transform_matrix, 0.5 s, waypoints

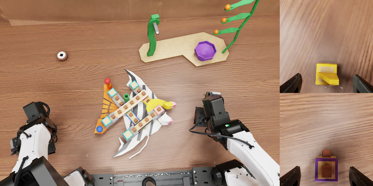R 244 -227 62, 48 -8 -87, -15 -99 1, 57. L 148 428 58, -17 47 -87, 95 31 -1, 60. Camera 44 46 888, 34 -2 -94, -6 -100 0
right matrix: 0.865 -0.153 0.479 0.244 -0.130 -0.988 -0.080 -0.227 0.485 0.007 -0.874 0.062; gripper: 0.057
left matrix: -0.268 0.949 -0.166 0.148 0.825 0.315 0.469 0.428 0.497 -0.011 -0.868 0.058; gripper: 0.060

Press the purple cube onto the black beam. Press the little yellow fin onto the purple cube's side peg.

right matrix: 0.862 -0.155 0.483 0.246 -0.133 -0.988 -0.079 -0.228 0.490 0.004 -0.872 0.028; gripper: 0.056
left matrix: -0.237 0.960 -0.147 0.147 0.840 0.279 0.466 0.430 0.488 -0.013 -0.873 0.024
